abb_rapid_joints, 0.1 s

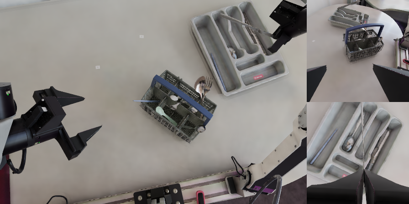R joints -22 121 118 -69 -3 -61, 440 -473 195, 29 -9 -95, 59 -77 25, 1. L joints -12 76 78 -62 36 44, 273 125 293, 28 -65 -70, -92 -40 1, 87. Camera 151 -11 761, 25 -5 -97, -19 -98 0
T_ROB_R: MoveAbsJ [-22.5,121.2,118.0,-69.0,-3.5,-60.9], vmax, fine, tool0;
T_ROB_R: g_MoveTo 1.4;
T_ROB_L: MoveAbsJ [-12.1,76.2,77.9,-62.4,35.9,43.8], vmax, fine, tool0;
T_ROB_L: g_MoveTo 87.0;

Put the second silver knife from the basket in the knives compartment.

T_ROB_R: MoveAbsJ [-26.0,123.8,117.1,-65.0,-6.6,-57.3], vmax, fine, tool0;
T_ROB_R: g_MoveTo 0.0;
